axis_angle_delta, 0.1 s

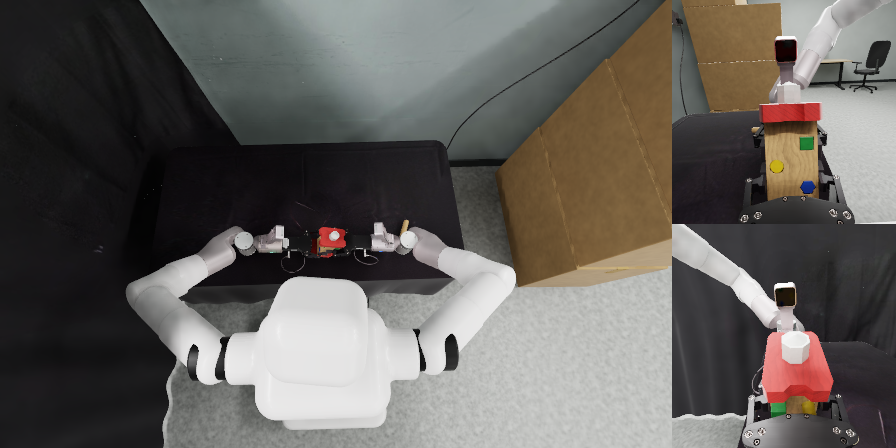R 334 -27 161, 3 100 9, 100 -3 0, 58. L 335 0 137, -1 -100 -9, -100 2 -1, 58. Camera 19 -23 1189, 35 -2 -94, -4 -100 1

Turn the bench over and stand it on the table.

right position: 0.0 0.0 0.0; rotation: 0.73 -0.68 -0.06 0.1; gripper: 1.7
left position: 0.0 0.0 0.0; rotation: 0.98 0.04 0.19 0.1; gripper: 7.1
